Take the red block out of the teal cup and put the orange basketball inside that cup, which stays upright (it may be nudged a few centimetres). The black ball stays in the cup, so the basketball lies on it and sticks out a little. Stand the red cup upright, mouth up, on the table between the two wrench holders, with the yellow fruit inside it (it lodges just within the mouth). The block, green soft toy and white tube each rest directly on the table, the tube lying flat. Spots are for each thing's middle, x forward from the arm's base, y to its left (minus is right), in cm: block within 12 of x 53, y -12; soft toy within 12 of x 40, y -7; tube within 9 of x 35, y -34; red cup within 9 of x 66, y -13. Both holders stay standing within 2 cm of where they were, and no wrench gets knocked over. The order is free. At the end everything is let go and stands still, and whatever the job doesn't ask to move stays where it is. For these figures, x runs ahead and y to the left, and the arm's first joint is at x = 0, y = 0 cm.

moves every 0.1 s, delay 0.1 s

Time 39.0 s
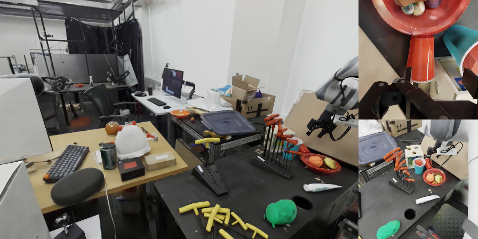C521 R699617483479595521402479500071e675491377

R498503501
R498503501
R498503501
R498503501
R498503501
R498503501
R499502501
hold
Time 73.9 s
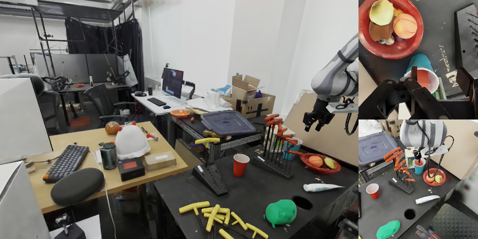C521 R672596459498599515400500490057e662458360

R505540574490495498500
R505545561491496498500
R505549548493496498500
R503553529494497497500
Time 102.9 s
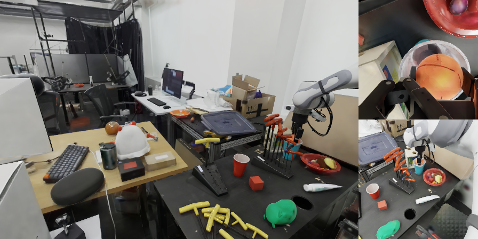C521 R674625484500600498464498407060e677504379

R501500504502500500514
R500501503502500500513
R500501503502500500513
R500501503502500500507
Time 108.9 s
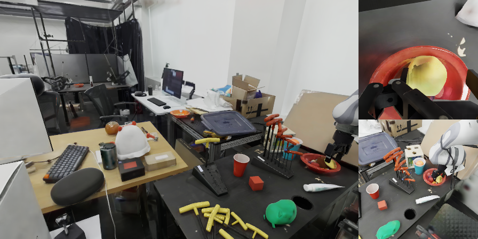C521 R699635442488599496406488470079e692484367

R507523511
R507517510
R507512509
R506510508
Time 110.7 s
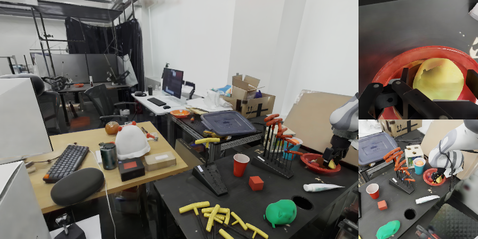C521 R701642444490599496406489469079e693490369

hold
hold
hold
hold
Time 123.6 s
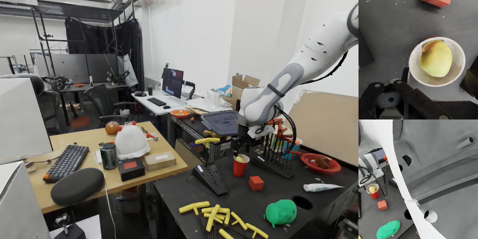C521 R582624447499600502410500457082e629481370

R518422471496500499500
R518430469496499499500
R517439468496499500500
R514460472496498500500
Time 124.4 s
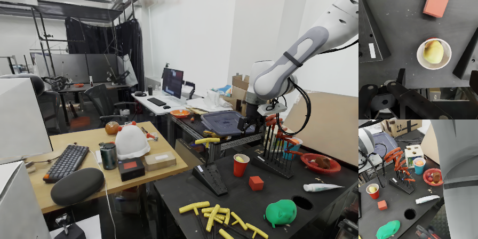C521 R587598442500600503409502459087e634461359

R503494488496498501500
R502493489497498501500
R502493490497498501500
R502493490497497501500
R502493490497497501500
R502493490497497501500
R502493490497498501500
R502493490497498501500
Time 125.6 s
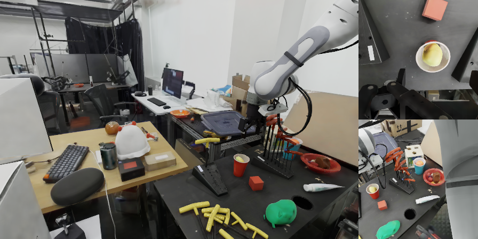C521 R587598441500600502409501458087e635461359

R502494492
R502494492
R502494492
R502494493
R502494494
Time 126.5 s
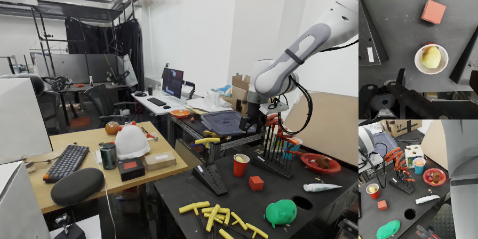C521 R587597439500600500410500457087e635460359

R501499497
R501499498
hold
hold
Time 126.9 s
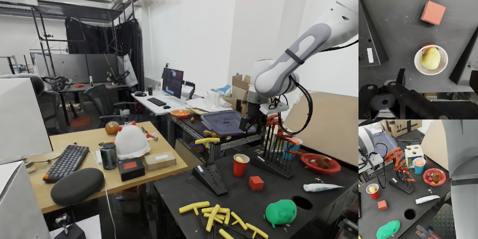C521 R587597439500600500410500456087e635460358

hold
hold
hold
hold
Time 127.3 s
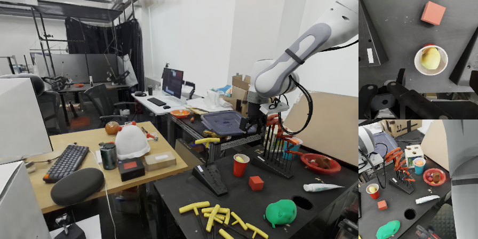C521 R587597439500600500410500456087e635460358

hold
hold
hold
hold
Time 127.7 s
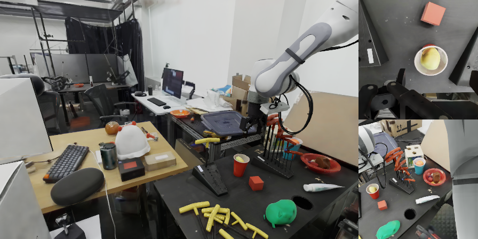C521 R588597439500600499410500456087e636460358

done
